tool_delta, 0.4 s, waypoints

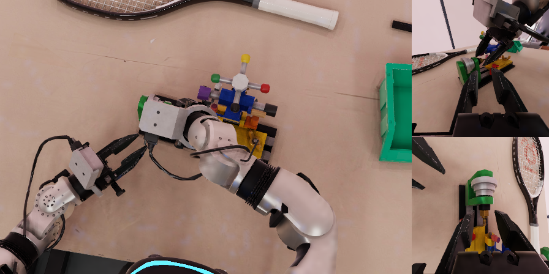R -49 856 288, -38 78 49, 26 -42 87, 36. L -117 843 230, 79 -3 61, 61 -1 -79, 23. Camera 936, 0 96 28, 100 0 0

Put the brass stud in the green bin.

R499500505499499499464 L500500500500500500501
